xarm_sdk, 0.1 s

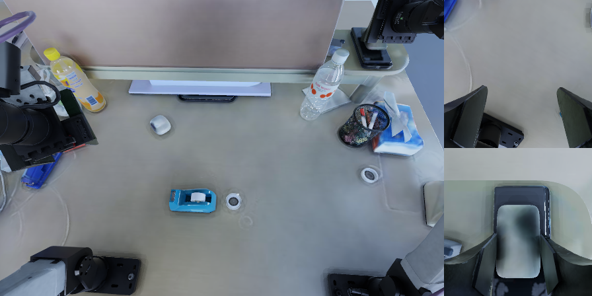R 609 -365 181, 84 0 -55, 0 -100 -1, 52. L 233 344 185, 44 26 -86, 50 -87 -1, 87. Camera 55 5 554, 46 6 -89, 6 -100 -3
right.set_servo_cartesian([609.1, -365.5, 181.4, -179.1, -56.8, -0.8])
right.set_gripper_position(507)
left.set_servo_cartesian([232.5, 344.3, 184.7, -179.4, -30.6, 29.6])
left.set_gripper_position(850)

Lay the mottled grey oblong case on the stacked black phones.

right.set_gripper_position(850)
